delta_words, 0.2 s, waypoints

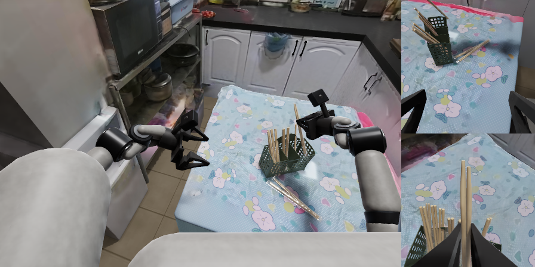R 350 464 514, -29 56 78, 90 -12 42, 10. L 14 447 369, 89 45 1, 1 1 -100, 89. Base. Camera 730, 0 71 70, 100 0 0

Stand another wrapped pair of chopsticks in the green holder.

R right 18 up 9 away 13 tipaway 6 cw 3 tipleft 4 close 6 L right 0 B500500500
